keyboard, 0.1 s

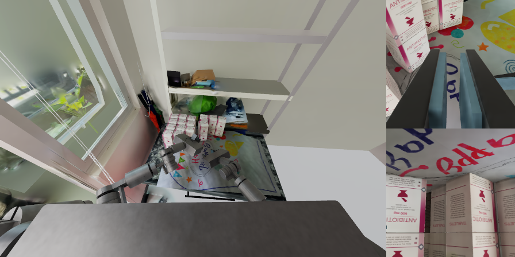R 109 749 465, -38 65 66, -87 -1 -49, 67. L 32 606 475, 55 53 65, 77 0 -64, 6. Base. Camera 840, 0 72 69, 100 0 0

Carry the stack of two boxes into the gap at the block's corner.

R> x1 B 4 3 -0.2
